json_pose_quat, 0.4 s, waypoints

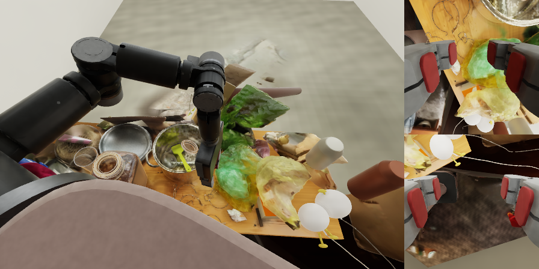R 331 -437 418, -3 -2 -100, 0 -100 2, 106. L 332 137 223, 5 -4 -100, 98 18 4, 58. Base. Head 29 56. Camera 71 39 914, 49 26 -83, 48 -87 1
{"right": {"position": [0.331, -0.437, 0.418], "rotation": [0.010, 1.000, 0.000, -0.013], "gripper": 0.106}, "left": {"position": [0.332, 0.137, 0.223], "rotation": [0.034, 0.642, 0.766, -0.001], "gripper": 0.058}, "base": [0.000, 0.000, 0.000], "head": [0.501, 0.979]}

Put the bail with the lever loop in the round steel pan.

{"left": {"position": [0.320, 0.099, 0.189], "rotation": [0.057, 0.505, 0.861, -0.033], "gripper": 0.051}}
